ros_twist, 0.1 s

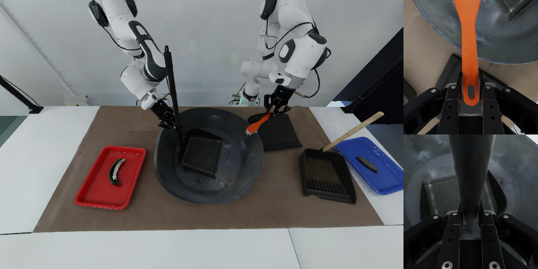R 509 -124 211, 40 65 -65, 86 -52 0, 21. L 466 334 257, 15 -16 -98, -81 -59 -3, 24. Camera 977 -40 803, -58 4 -81, 3 100 3

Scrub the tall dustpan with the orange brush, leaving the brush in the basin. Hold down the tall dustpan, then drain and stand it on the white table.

right_twist: {linear: {x: 0.000, y: 0.000, z: 0.000}, angular: {x: 0.00, y: 0.00, z: 0.00}}
right_gripper: {position: 0.000}
left_twist: {linear: {x: 0.158, y: -0.287, z: -0.124}, angular: {x: 0.28, y: 0.06, z: -1.28}}
left_gripper: {position: 0.000}
